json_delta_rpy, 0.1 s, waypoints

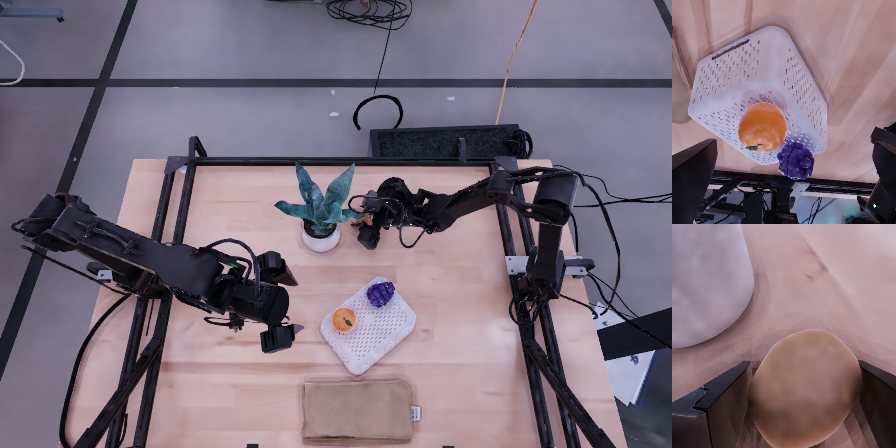R 192 -47 18, 30 67 -68, 91 -41 0, 51. L -84 89 194, 10 -52 -85, 98 19 0, 79. Camera -257 4 932, 42 1 -91, 1 -100 -1

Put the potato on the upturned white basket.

{"right": {"position": {"x": -6.2, "y": -11.9, "z": 36.0}, "rotation": {"roll": 0.0, "pitch": 0.0, "yaw": 0.2}, "grip": 0.53}, "left": {"position": {"x": 0.7, "y": -0.3, "z": -1.0}, "rotation": {"roll": -0.3, "pitch": -0.3, "yaw": -0.4}, "grip": 1.00}}
